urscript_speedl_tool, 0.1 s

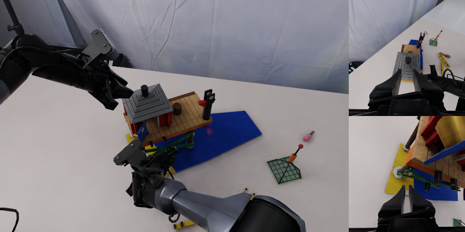R -56 673 346, -1 79 62, 73 -41 54, 8. L -117 454 432, 62 72 33, 48 -1 -88, 27. Camera 734, 0 79 61, 100 0 0

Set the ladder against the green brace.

speedl(in_tool([0.000, 0.000, 0.000, 0.00, 0.00, 0.00]), a=5) # right
rq_move(236) # right
speedl(in_tool([-0.002, 0.003, 0.000, 0.00, 0.00, 0.00]), a=5) # left
rq_move(185) # left
